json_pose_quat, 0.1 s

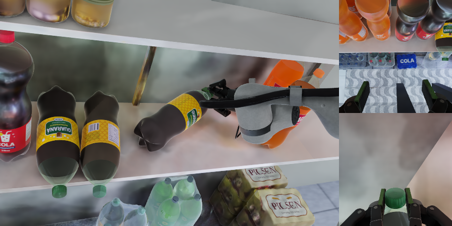R 716 -410 96, 81 26 -52, -41 -38 -83, 32. L 345 409 400, 46 0 -89, 2 -100 1, 85. Camera 3 204 718, 63 -44 -64, -31 -90 31
{"right": {"position": [0.716, -0.410, 0.096], "rotation": [0.358, -0.762, 0.425, -0.332], "gripper": 0.032}, "left": {"position": [0.345, 0.409, 0.400], "rotation": [0.005, 0.971, 0.010, 0.238], "gripper": 0.085}}

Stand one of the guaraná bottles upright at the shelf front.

{"right": {"position": [0.696, -0.413, 0.115], "rotation": [0.337, -0.772, 0.428, -0.329], "gripper": 0.000}}
